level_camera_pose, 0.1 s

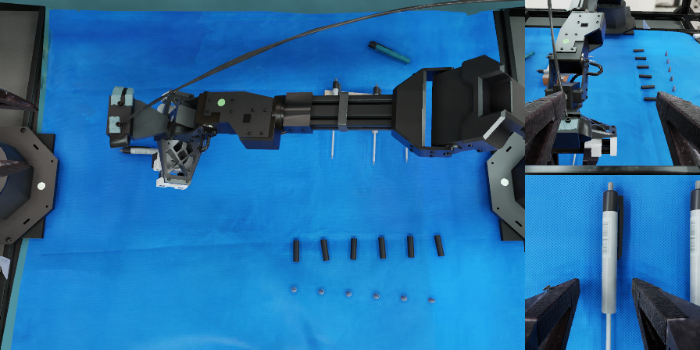R -170 754 224, -51 86 0, 0 1 100, 37. L -266 479 163, 100 6 -2, -2 -4 -100, 63. Camera 769, 1 97 24, 100 -1 0
R457689306449586500500501600037 L434620291600506498498496400063

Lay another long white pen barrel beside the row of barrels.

R458683306449586500501501600038
